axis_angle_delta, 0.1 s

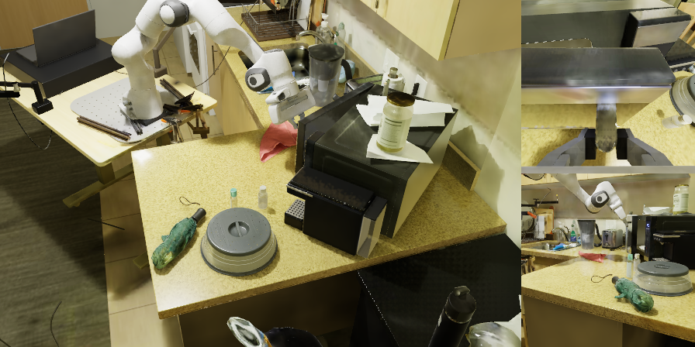R 782 131 245, 53 -5 -85, -9 -100 1, 17. Camera 1673 -1083 1240, -51 58 -64, 75 67 0

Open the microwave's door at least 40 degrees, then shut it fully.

position: 4.0 -0.6 -0.1; rotation: 0.10 0.01 0.99 7.0; gripper: 0.0
